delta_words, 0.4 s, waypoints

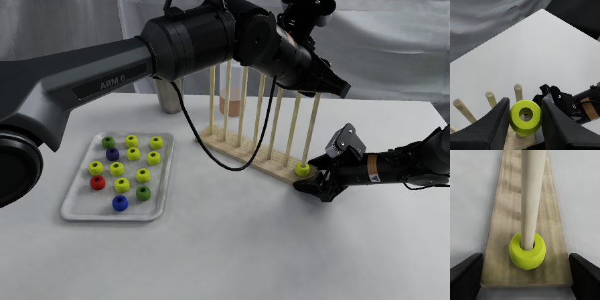R 183 501 485, -69 58 43, 54 2 84, 71. L 145 266 467, 59 59 55, 68 0 -73, 28. Camera 513, 1 67 74, 100 -2 0

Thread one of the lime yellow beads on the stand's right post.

R tipaway 0 close 8 L right 7 away 12 tipaway 1 tipright 1 close 15
